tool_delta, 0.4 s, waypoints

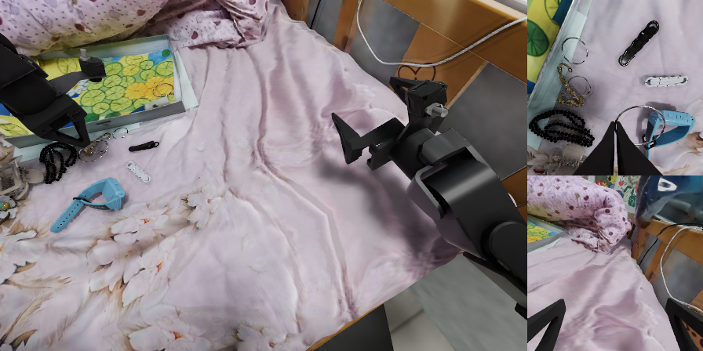R 158 261 274, -41 5 91, 85 -33 41, 99. L -317 329 251, 5 100 -2, 79 -6 -61, 2. Base. Camera 401, 0 87 48, 100 0 0

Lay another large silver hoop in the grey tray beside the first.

R500500500 L603414480505504504498 B500500501
